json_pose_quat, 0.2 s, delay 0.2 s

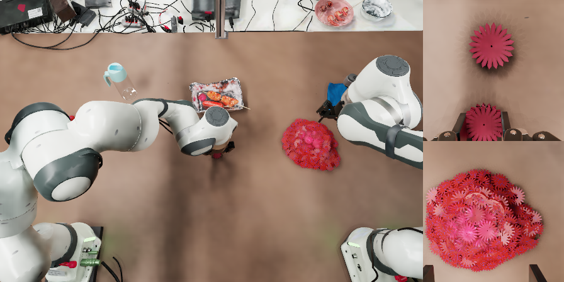R 387 -384 205, 0 0 -100, -60 -80 0, 87. L 351 15 13, 0 1 -100, 16 -99 -1, 34. Camera -2 4 1070, 36 3 -93, 2 -100 -2
{"right": {"position": [0.387, -0.384, 0.205], "rotation": [0.001, 0.950, -0.313, 0.000], "gripper": 0.087}, "left": {"position": [0.351, 0.015, 0.013], "rotation": [0.003, -0.997, -0.082, -0.001], "gripper": 0.034}}

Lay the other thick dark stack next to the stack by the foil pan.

{"right": {"gripper": 0.088}, "left": {"rotation": [0.002, -0.997, -0.082, -0.001], "gripper": 0.054}}
